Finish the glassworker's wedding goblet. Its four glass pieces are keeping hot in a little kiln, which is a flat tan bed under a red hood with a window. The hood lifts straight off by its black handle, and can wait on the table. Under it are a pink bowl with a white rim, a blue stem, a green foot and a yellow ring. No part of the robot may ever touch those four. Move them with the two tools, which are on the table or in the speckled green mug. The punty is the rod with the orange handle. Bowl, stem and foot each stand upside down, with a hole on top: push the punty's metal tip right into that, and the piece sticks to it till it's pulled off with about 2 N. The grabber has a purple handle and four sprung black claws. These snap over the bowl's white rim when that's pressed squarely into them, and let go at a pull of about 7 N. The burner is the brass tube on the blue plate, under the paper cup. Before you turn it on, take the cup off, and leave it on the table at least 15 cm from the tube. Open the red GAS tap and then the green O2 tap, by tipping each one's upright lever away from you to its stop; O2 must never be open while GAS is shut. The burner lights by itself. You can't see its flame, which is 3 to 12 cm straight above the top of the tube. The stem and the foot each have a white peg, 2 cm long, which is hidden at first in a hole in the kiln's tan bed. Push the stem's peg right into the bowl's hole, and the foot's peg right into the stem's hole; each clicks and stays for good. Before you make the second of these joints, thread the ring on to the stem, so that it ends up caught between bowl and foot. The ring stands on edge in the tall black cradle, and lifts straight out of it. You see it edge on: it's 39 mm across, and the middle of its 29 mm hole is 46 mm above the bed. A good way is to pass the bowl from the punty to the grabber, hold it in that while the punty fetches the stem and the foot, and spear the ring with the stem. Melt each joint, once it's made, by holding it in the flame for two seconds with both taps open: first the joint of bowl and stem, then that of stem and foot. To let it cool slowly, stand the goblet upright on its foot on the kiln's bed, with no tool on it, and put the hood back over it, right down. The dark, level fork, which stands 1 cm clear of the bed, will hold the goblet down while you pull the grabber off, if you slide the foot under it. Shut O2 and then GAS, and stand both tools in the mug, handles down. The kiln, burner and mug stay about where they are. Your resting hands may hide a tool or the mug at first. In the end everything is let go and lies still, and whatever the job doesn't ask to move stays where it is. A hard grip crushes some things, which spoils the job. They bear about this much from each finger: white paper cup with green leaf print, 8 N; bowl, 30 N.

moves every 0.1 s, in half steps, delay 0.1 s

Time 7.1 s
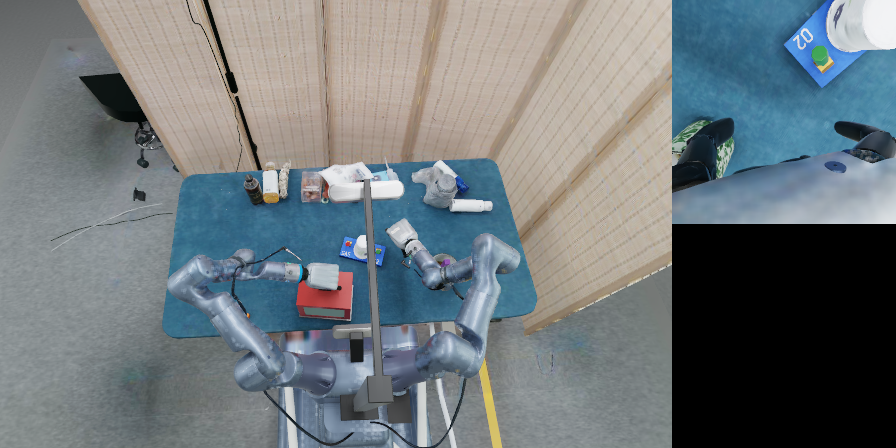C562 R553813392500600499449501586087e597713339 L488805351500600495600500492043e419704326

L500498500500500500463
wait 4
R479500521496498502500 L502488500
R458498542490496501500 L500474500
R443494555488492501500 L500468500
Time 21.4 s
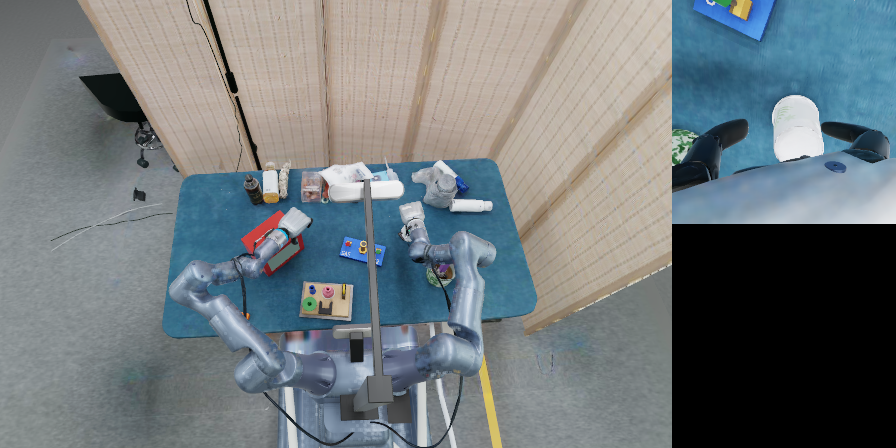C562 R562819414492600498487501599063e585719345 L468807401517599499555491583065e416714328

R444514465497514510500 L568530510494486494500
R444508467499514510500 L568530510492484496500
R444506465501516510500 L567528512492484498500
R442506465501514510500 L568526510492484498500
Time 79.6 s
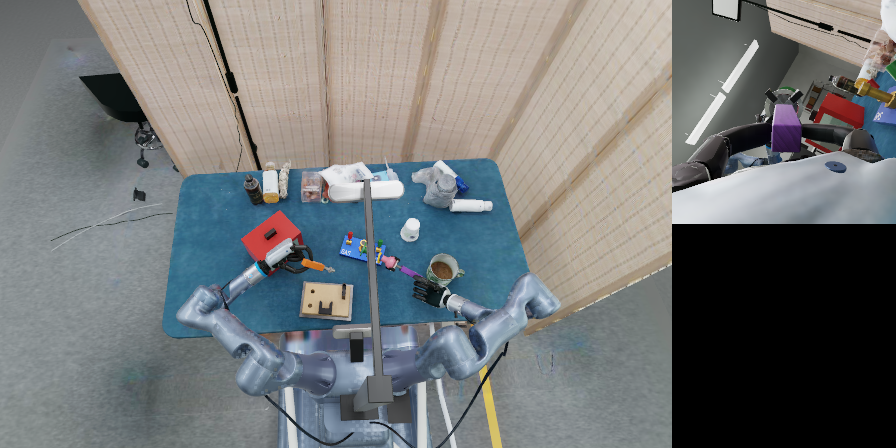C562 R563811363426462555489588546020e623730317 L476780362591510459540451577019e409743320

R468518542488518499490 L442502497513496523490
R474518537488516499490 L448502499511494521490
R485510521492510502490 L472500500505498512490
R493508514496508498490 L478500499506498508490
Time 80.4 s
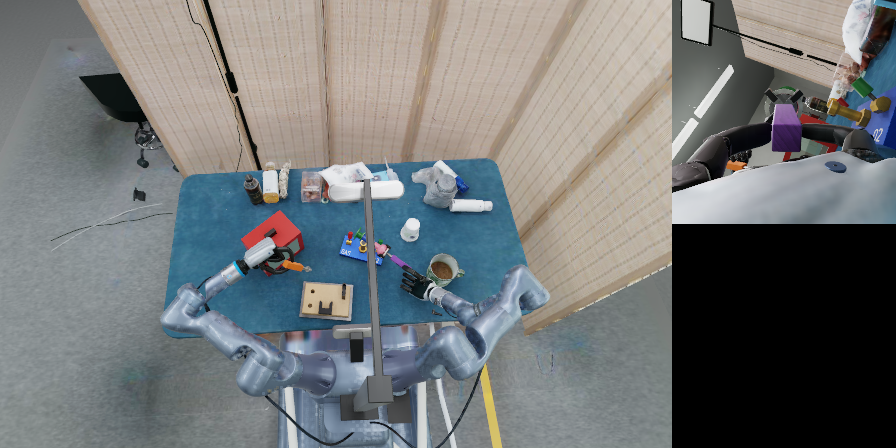C562 R556817373435471570500592538020e619731323 L461781361588533466547451573019e404734316

R500504508498506498490 L484500499504498506490
R498504506498506498490 L484502499504498506490
R498504506 L486502499504498506490
R498504506498504498490 L488500501
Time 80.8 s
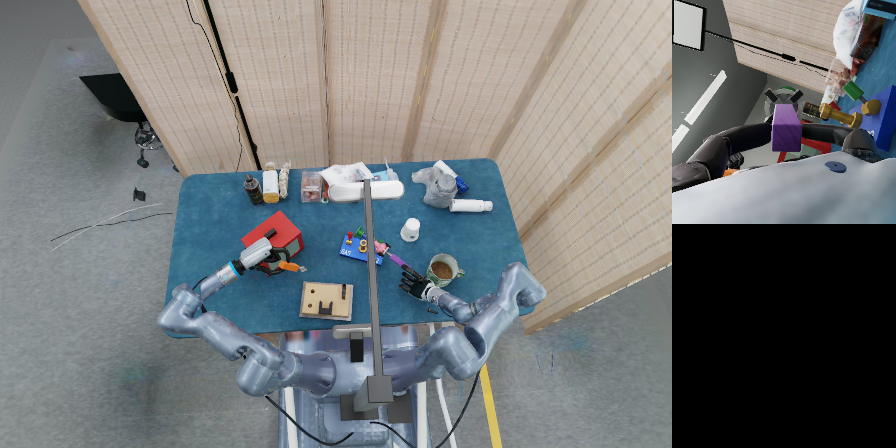C562 R556818374438473573503593536020e618731325 L458781361587538468549452573019e403732315

R500502504 L494498500
hold
hold
hold
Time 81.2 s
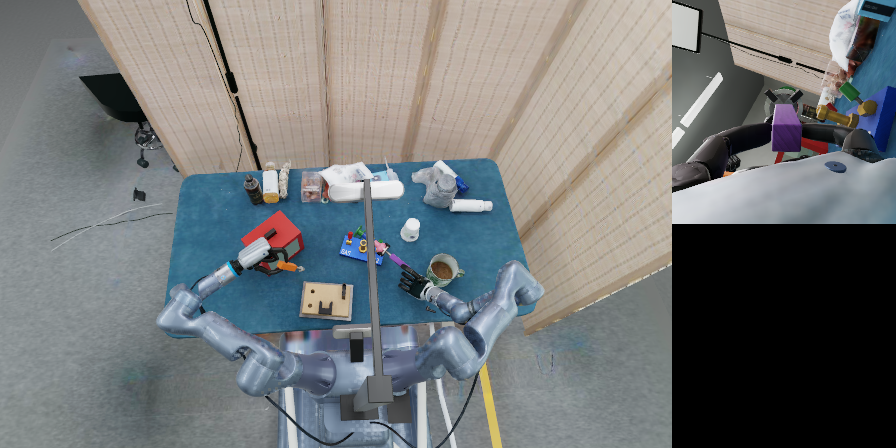C562 R556818375438475575504593535020e617731326 L457781361586539468549452573019e403732315

hold
hold
hold
hold
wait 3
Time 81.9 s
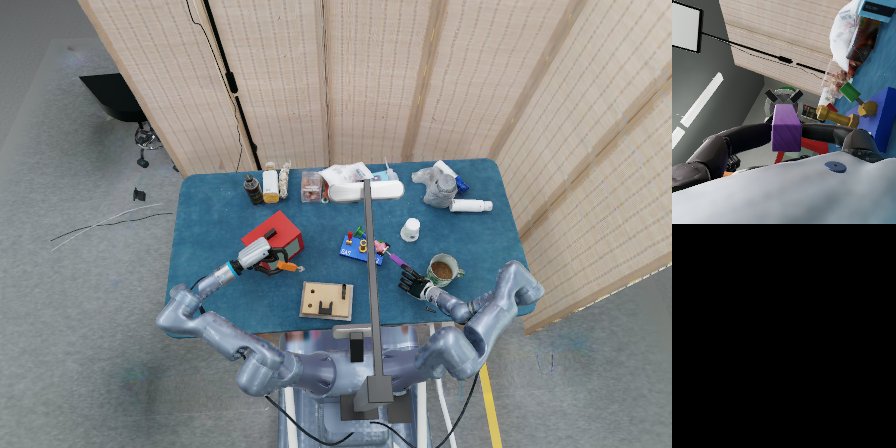C562 R556818375438475575504593536020e617731326 L457781361586539468549452573019e403732315

hold
hold
hold
hold
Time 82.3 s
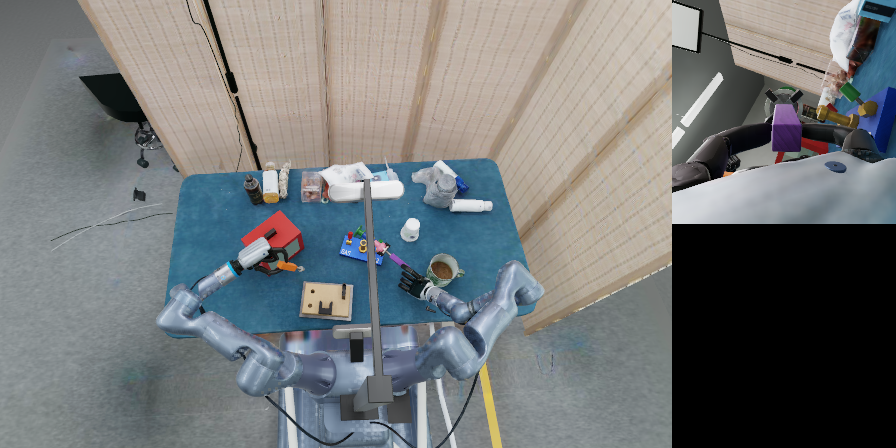C562 R556818375438475575504593536020e617731326 L457781361586539468549452573019e403732315

hold
hold
hold
hold
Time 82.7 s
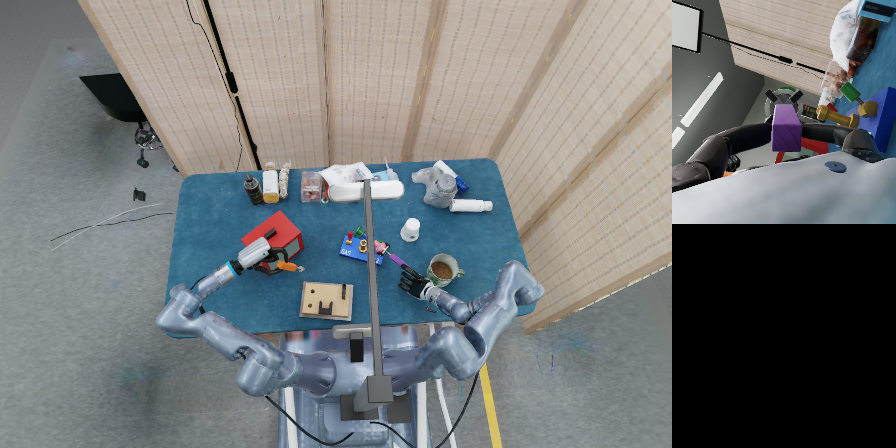C562 R556818375438474575504593536020e617731326 L457781361586539468549452573019e403732315

hold
hold
hold
hold
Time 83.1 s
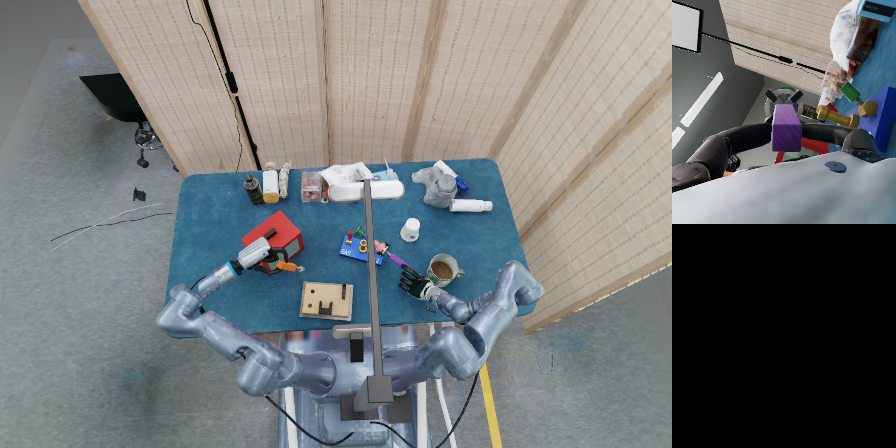C562 R556818375438474575504593536020e617731326 L457781361586539468549452573019e403732315

hold
hold
hold
hold
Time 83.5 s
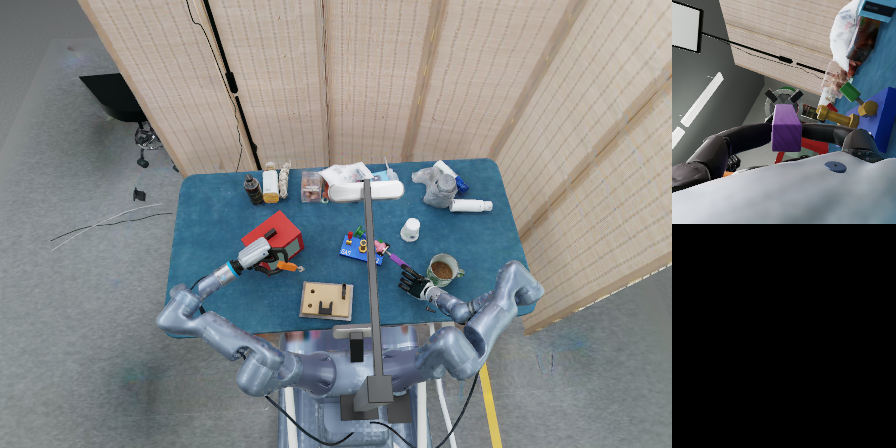C562 R556818375438474575504593536020e617731326 L457781361586539468549452573019e403732315

hold
hold
hold
R490484497510488499490
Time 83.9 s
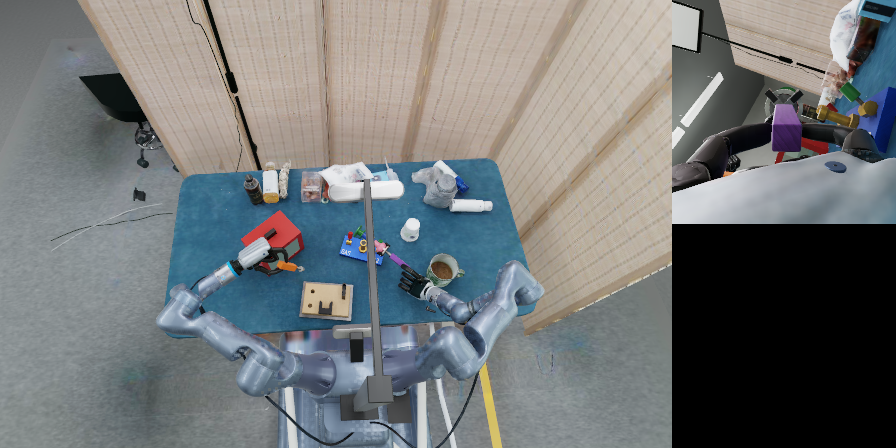C562 R556818375438474575504593536020e617731326 L457781361586539468549452573019e403732315

R478466495520478495490
R476470495524474493490
R476480495524474493490
R476486493525474491490
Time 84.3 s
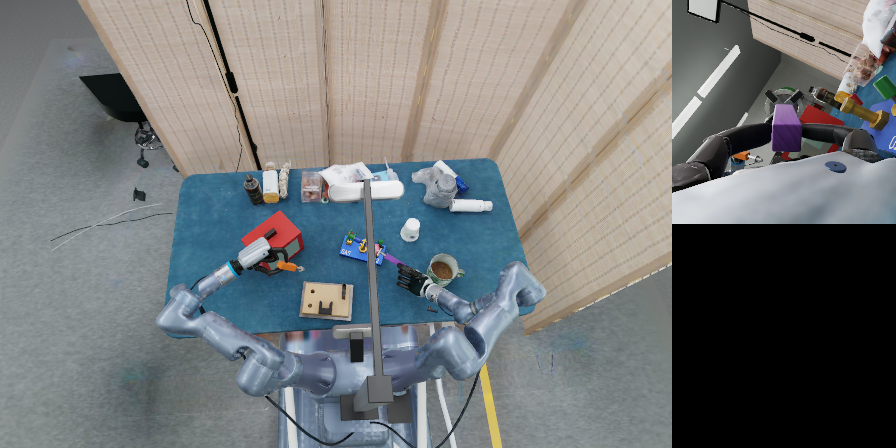C562 R551813374427467559501587549020e617731325 L457781361586539468549452573019e403732315

R472484492524472493490
R472486492524472493490
R472486492527472491490
R472484492527472491490
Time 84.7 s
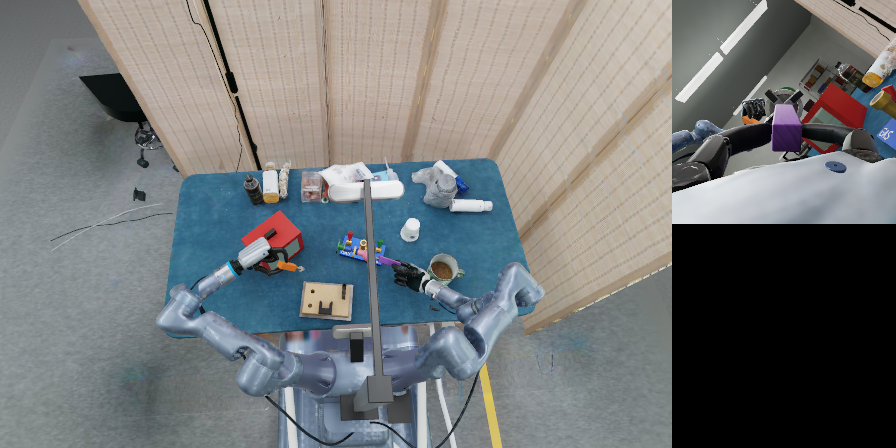C562 R545809372415463537494577564020e617733325 L457781361586539468549452573019e403732315

R472484492525474491490
R472486492525474491490
R472484492527472491490
R474484495527472491490
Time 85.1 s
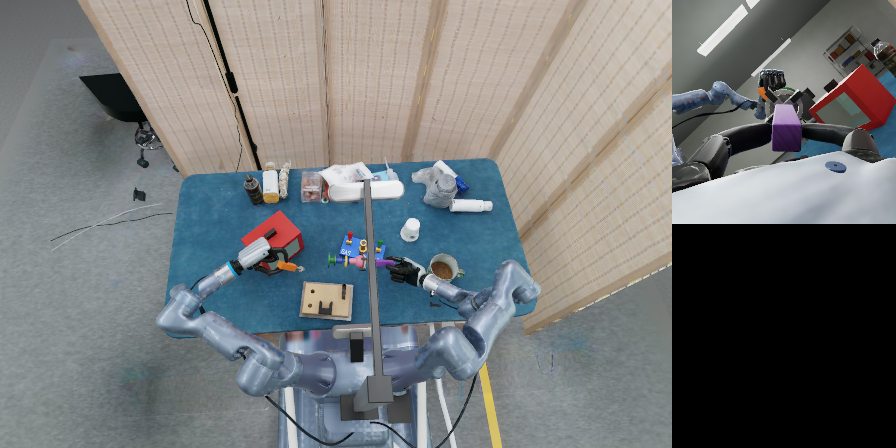C562 R539806371407464512485565575020e615733327 L457781361586539468549452573019e403732315

R472484494527474491490
R472486492527474491490
R472484492526474493490
R472484494528474492490
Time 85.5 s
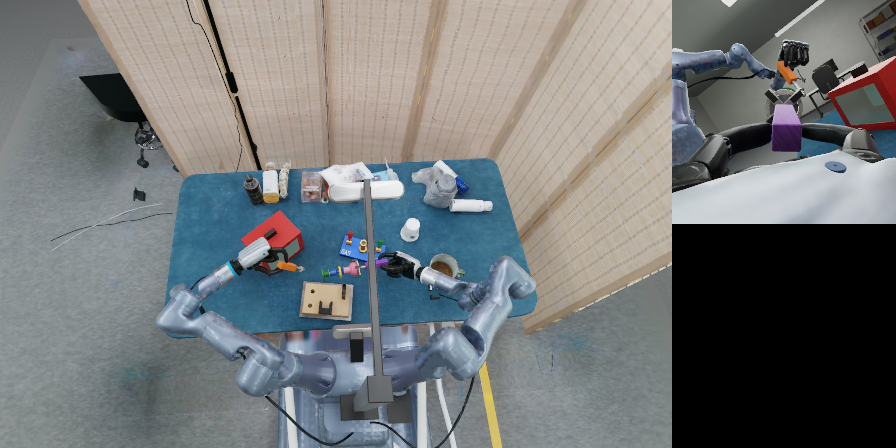C562 R534803369405470487473550582020e613732330 L457781361586539468549452573019e403732315

R472484494528474492490
R472482494526474493490
R472482494528474494490
R470482494528476494490
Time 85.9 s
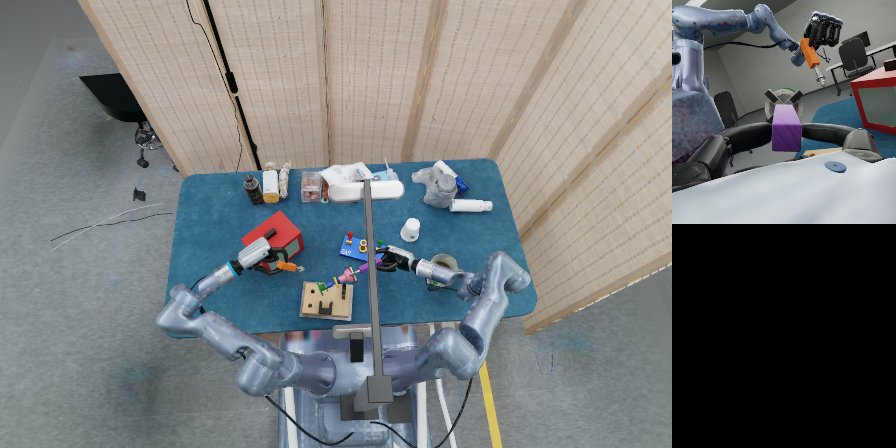C562 R529800368409481464460535584020e609731333 L457781361586539468549452573019e403732315

R470482494528476494490
R468482494528476494490
R470480496528476494490
R470480494528476494490
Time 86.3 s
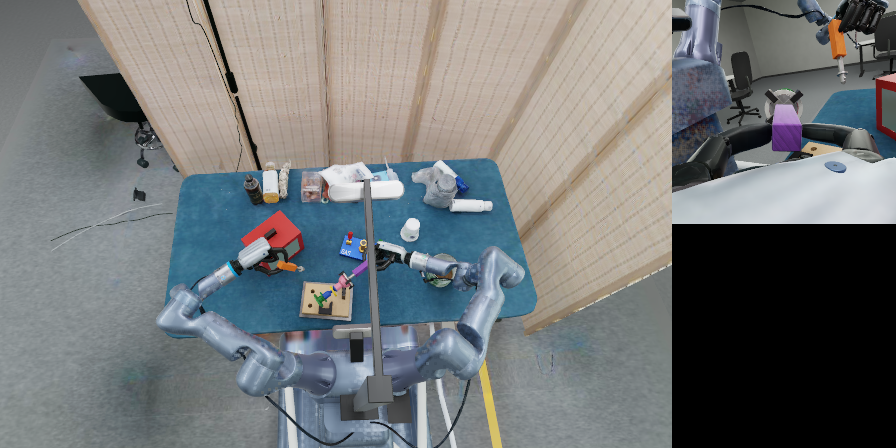C562 R522796366416495446446520582020e605729336 L457781361586539468549452573019e403732315

R470480496530476494490
R468480496530476494490
R468478496530476496490
R468478496530478496490
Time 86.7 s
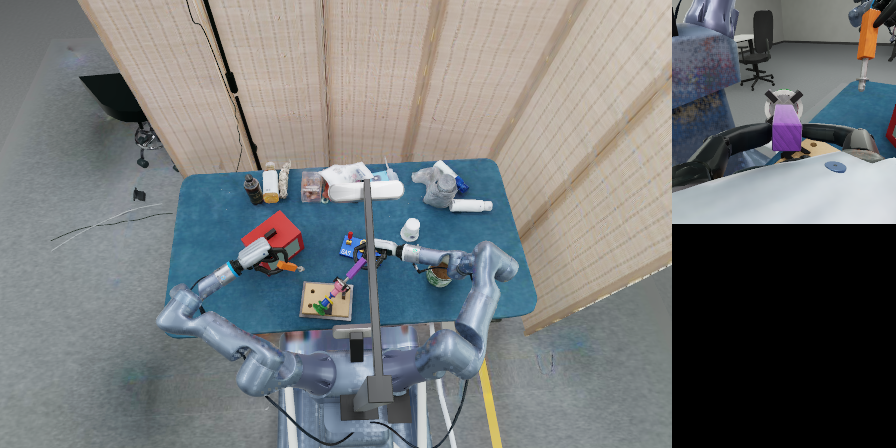C562 R516793364427513432433506574020e601725339 L457781361586539468549452573019e403732315

R468480496530478496490
R468480496530478496490
R468478496530478496490
R468478496530478496490
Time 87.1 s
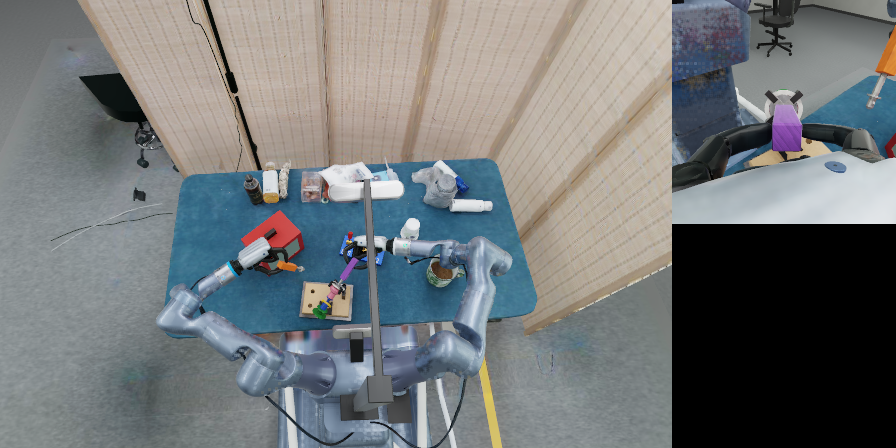C562 R509788363442533426420492559020e595721342 L457781361586539468549452573019e403732315

R468478496532478494490
R470480496532480494490
R470480496530480494490
R472482494530480494490
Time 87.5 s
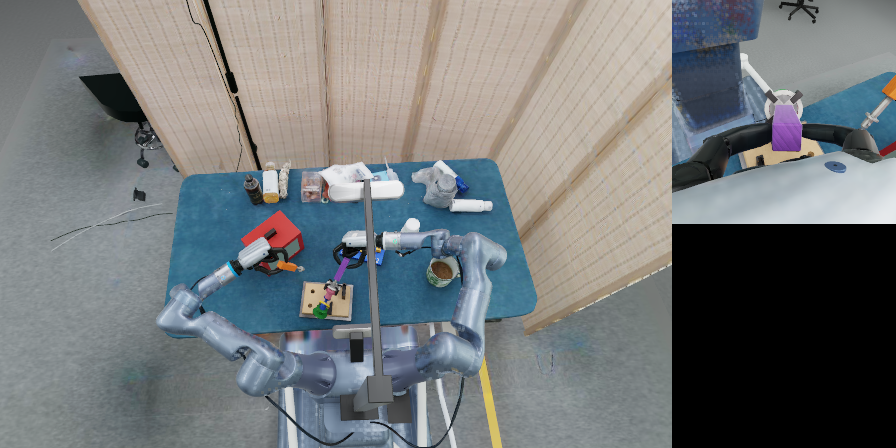C562 R503785361454551427412484545020e591716343 L457781361586539468549452573019e403732315

R472482496532478494490
R474482497530480492490
R474482497530480492490
R476484497530480492490
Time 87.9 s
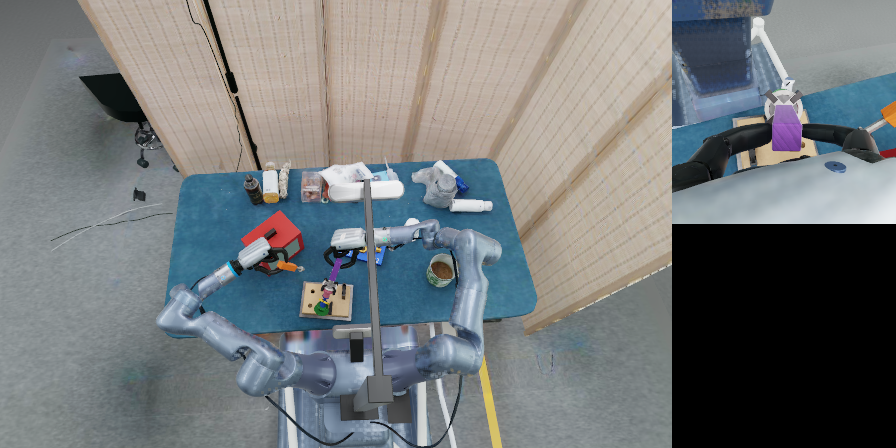C562 R498782360468569435405481526020e586710343 L457781361586539468549452573019e403732315

R478484495532480492490
R480484497531480490490
R480484497531480490490
R482486499531480490490
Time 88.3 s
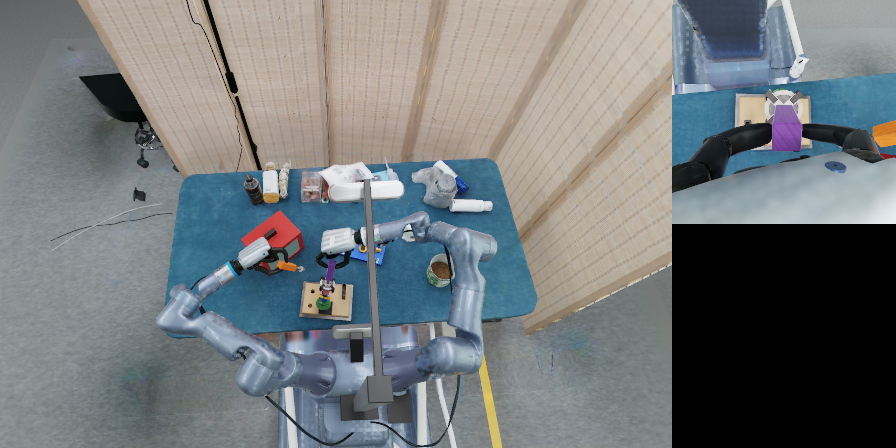C562 R494779358482584448402484507020e580703342 L457781361586539468549452573019e403732315

R482486497531478490490
R482488497531478490490
R484488499531480488490
R486510499529482490490
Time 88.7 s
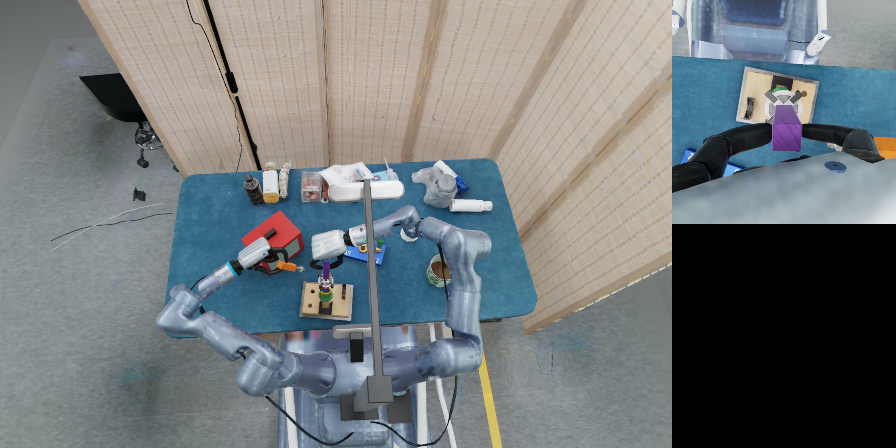C562 R490776357496594466401492488020e575697340 L457781361586539468549452573019e403732315

R488528497523486491490
R494526498510494495490
R496522500
R500522504
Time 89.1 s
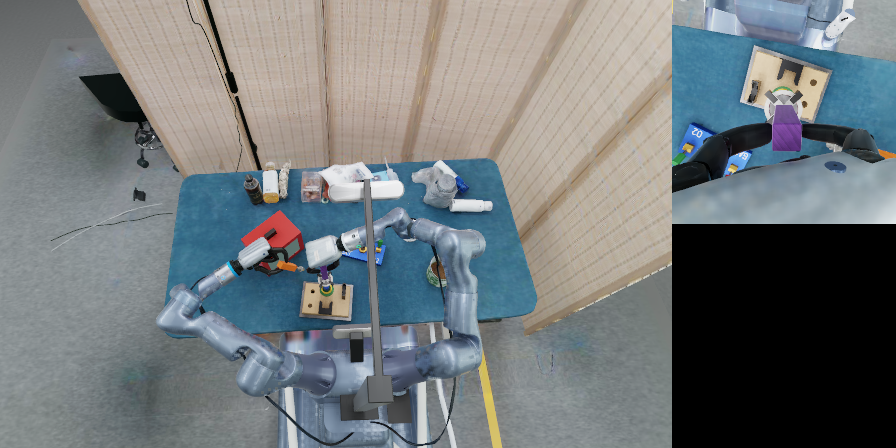C562 R488780356503598479402499478020e571695339 L457781361586539468549452573019e403732315

R502524504
R500518504
R500516504
R500514504
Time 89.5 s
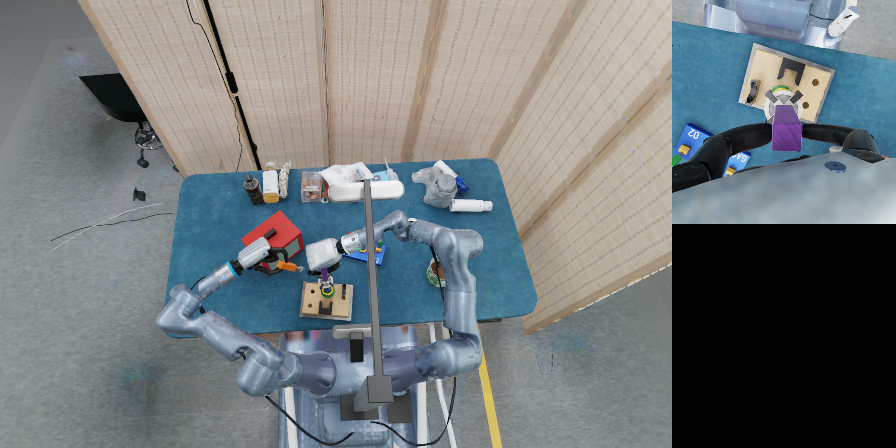C562 R488784356504598479402499478020e571698341 L457781361586539468549452573019e403732315

R500514504
R498514504
R500510504
R500504506
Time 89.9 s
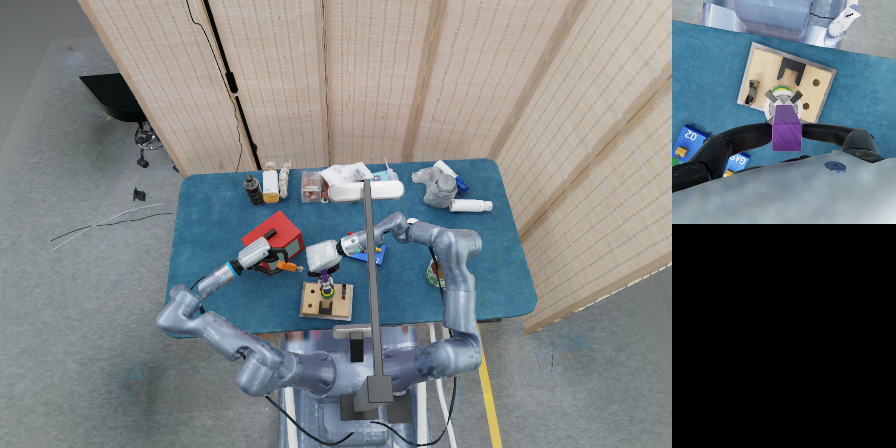C562 R488787356504598479402499478020e571700342 L457781361586539468549452573019e403732315

R500500506
R500500504
hold
hold
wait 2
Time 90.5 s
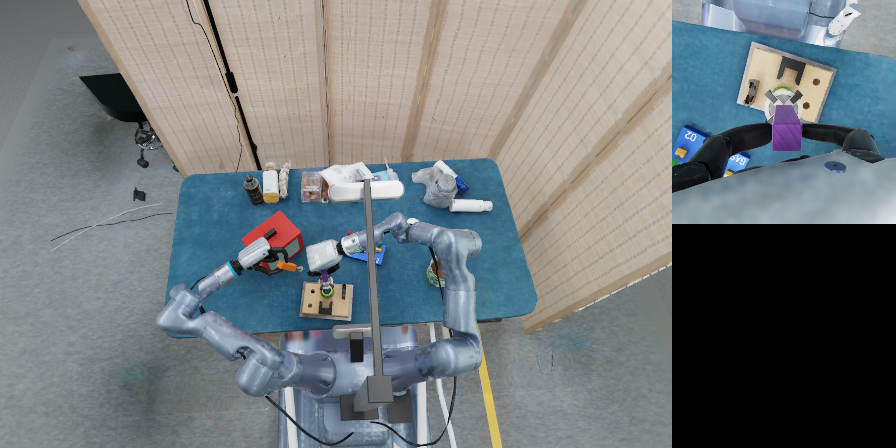C562 R488787357503598478402499479020e571701342 L457781361586539468549452573019e403732315

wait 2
R500512502
R500522502498500502490
R501518490
R499508478
R496502472
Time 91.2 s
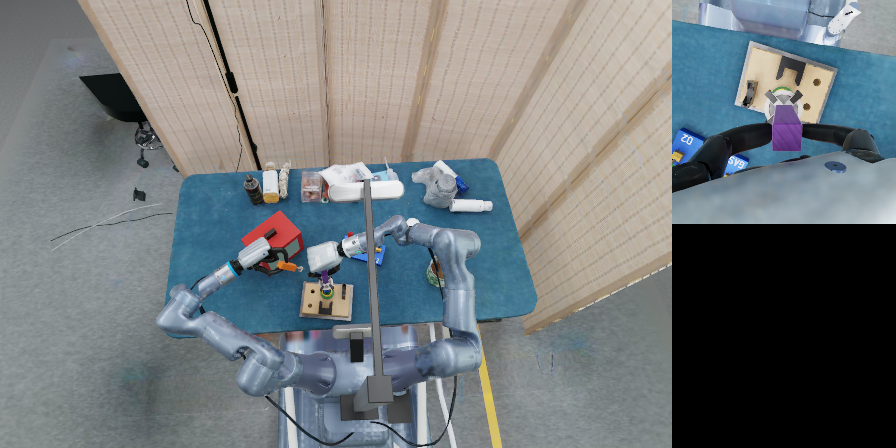C562 R488790356503597478402498479020e572702343 L457781361586539468549452573019e403732315

R497500476
R499498486
R501498488
R501498486
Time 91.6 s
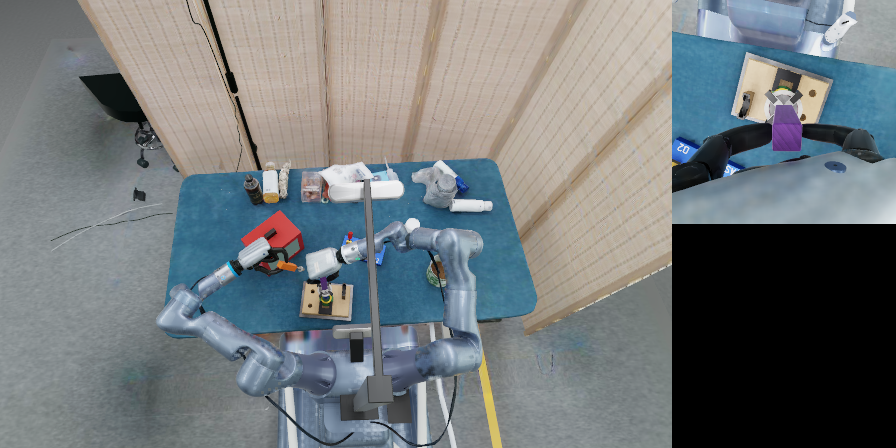C562 R488791351503597478402498479020e573701342 L457781361586539468549452573019e403732315

R499498482
R498498492
R500500494
R501500490
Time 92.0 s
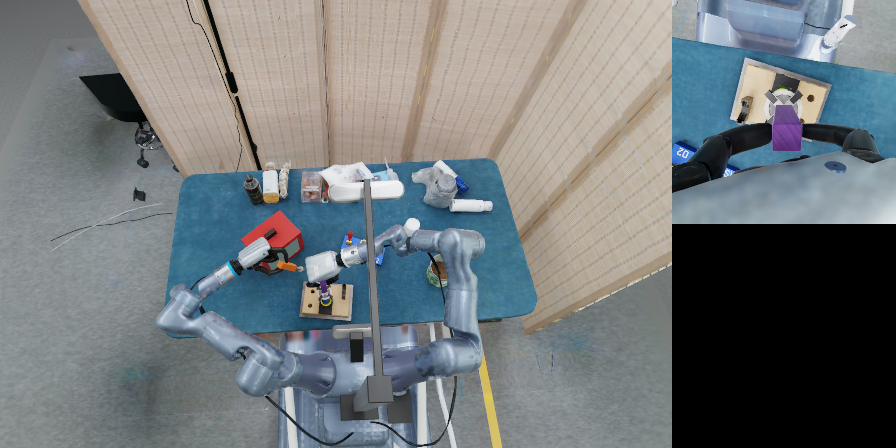C562 R487791348502597477402498479020e574701342 L457781361586539468549452573019e403732315

R501498486
R499498488
R500500494
hold
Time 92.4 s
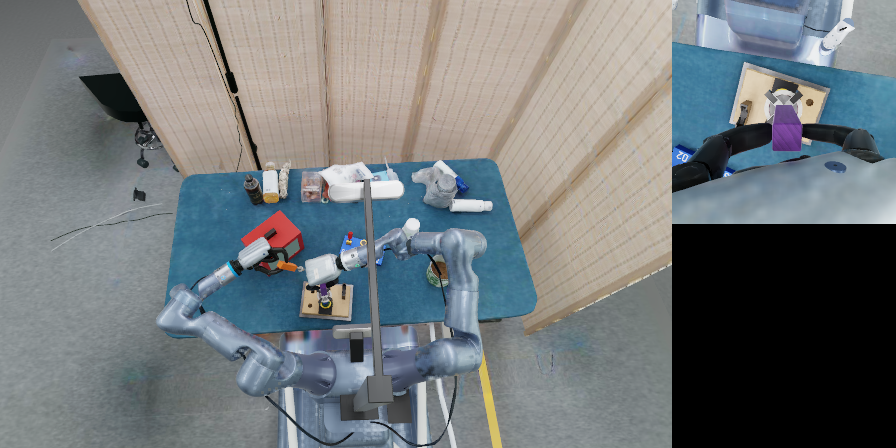C562 R487791346502597477402498479020e574701342 L457781361586539468549452573019e403732315

hold
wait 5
R500492500
R500488500
R498484500
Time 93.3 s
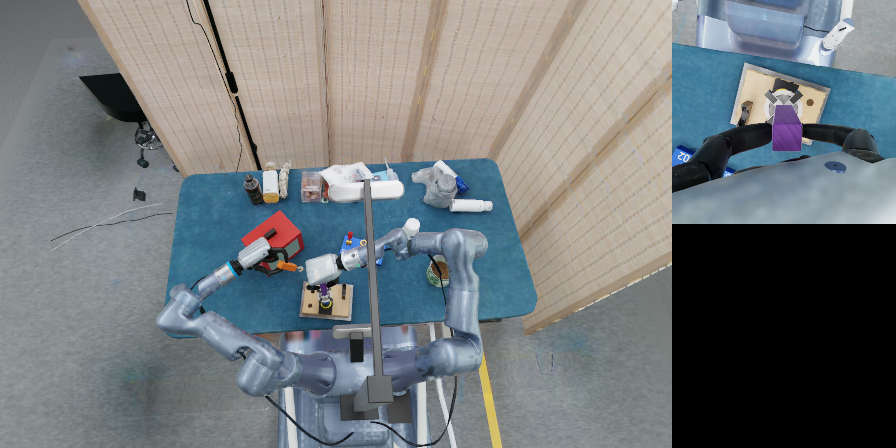C562 R488790346502597477402498480020e575700341 L457781361586539468549452573019e403732315

R498486498
R498474496
R496466496
R496458498
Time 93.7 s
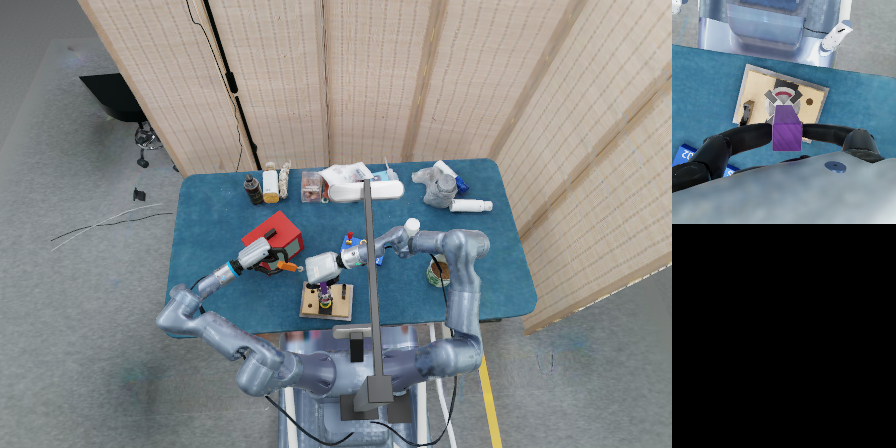C562 R488786346502597477402498480020e575697340 L457781361586539468549452573019e403732315

R500456500
R500472500
R500492500
hold
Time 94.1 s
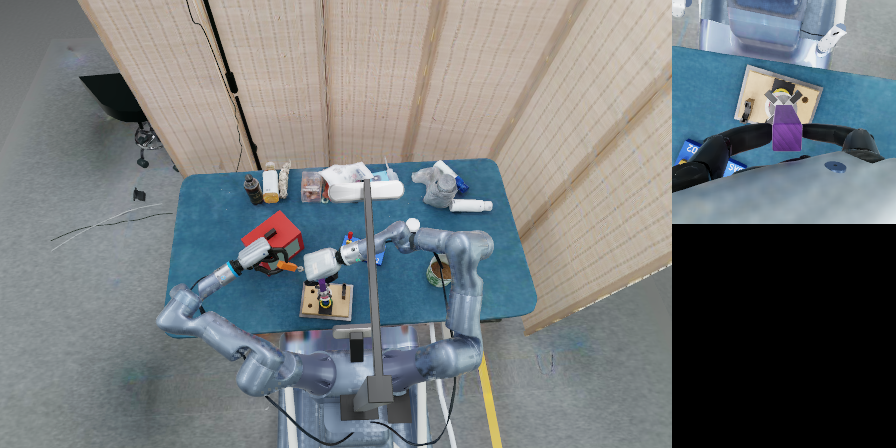C562 R487779346502597477402497480020e574692337 L457781361586539468549452573019e403732315

hold
hold
hold
R530496508494510502490
R557494517488520503490
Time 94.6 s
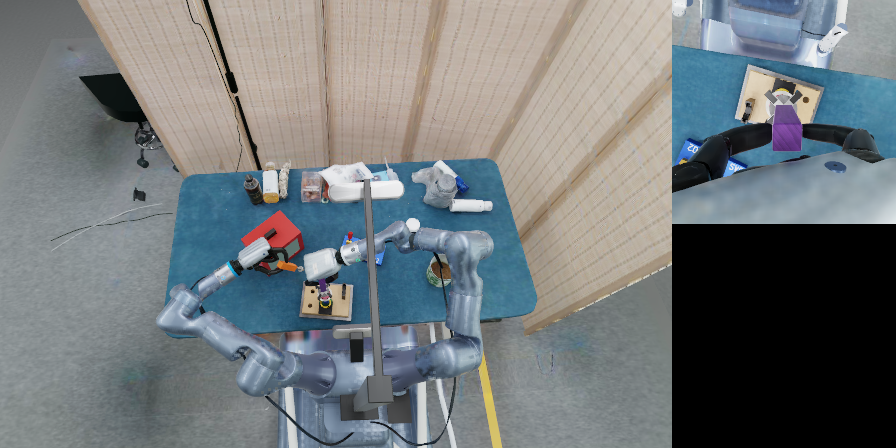C562 R488779346502597477402497480020e575692337 L457781361586539468549452573019e403732315

R559496521486520503490
R557508517484522505490
R561520513482526507490
R549520511484522503490
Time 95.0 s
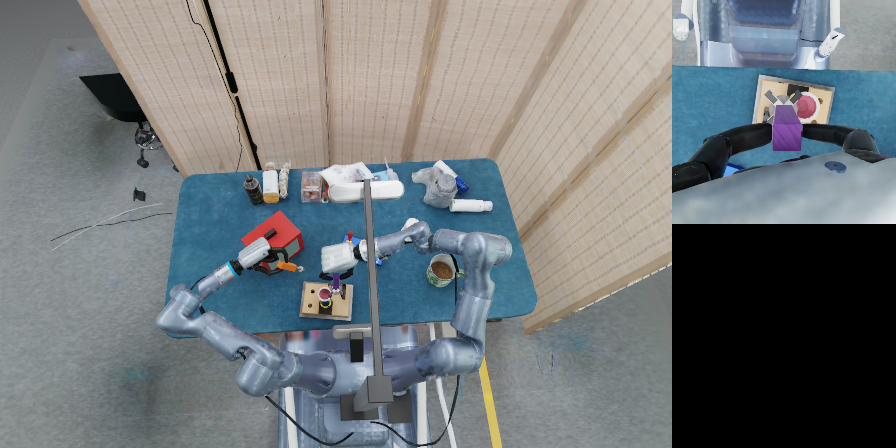C562 R500779349495594468400493495020e585693335 L457781361586539468549452573019e403732315

R544528508482522505490
R548540505477526509490
R536534502482520505490
R530536498482520503490
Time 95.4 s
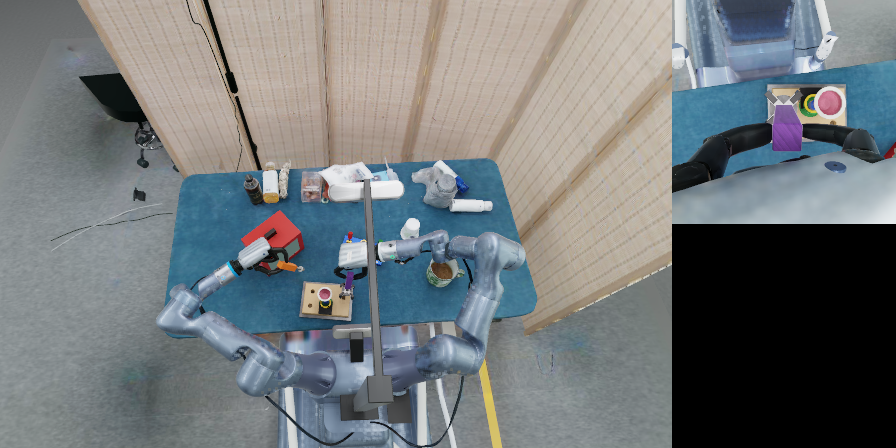C562 R509786352486590458401490512020e594698335 L457781361586539468549452573019e403732315

R532548498476524507490
R528540500482518503490
R528538502484518503490
R532548502478524507490
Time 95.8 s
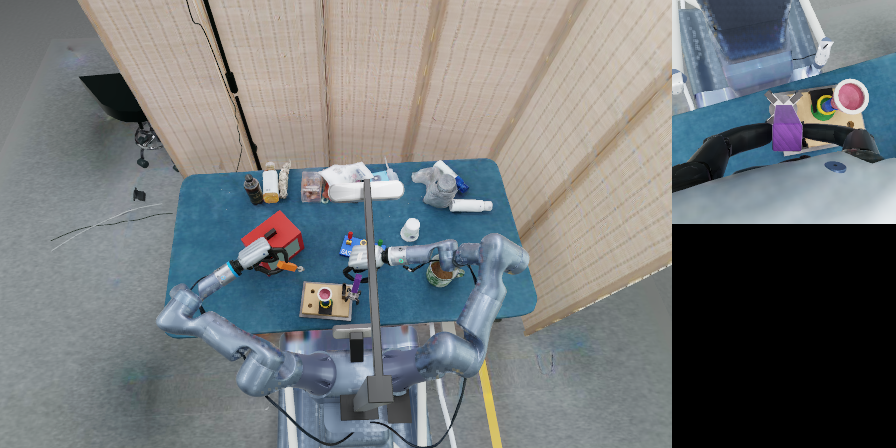C562 R515793352477583450404489526020e599705336 L457781361586539468549452573019e403732315

R530544500482520503490
R528542500484518503490
R534548504480522505490
R534546504482520503490
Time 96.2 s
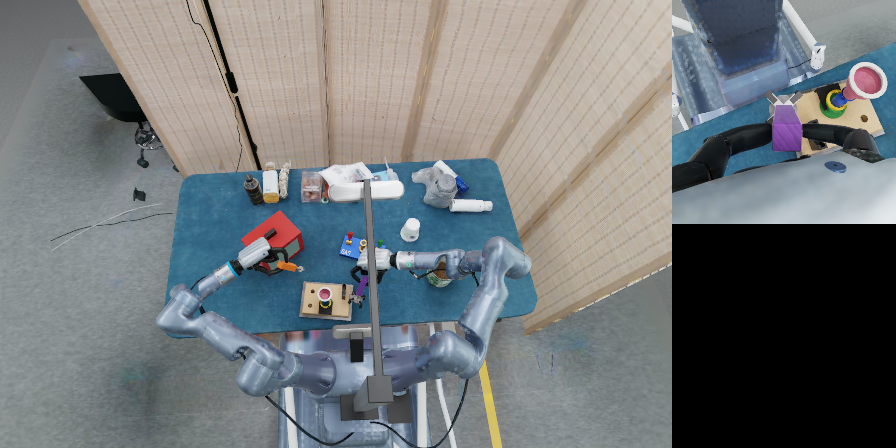C562 R521802353467576444409491541020e603713336 L457781361586539468549452573019e403732315

R530544504482520505490
R532550504480524507490
R534550504482520503490
R528548504484518503490
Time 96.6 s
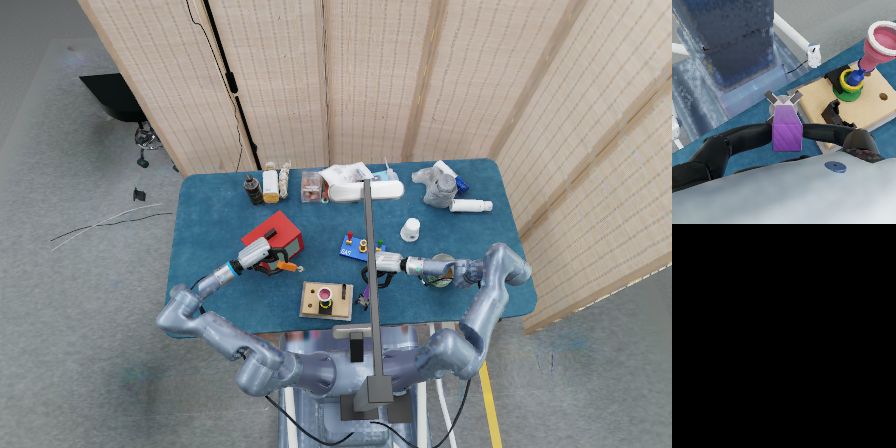C562 R529812354457567440416495555020e607722335 L457781361586539468549452573019e403732315

R530556508484520505490
R530554504484518503490
R525548511494510500490
R523546523
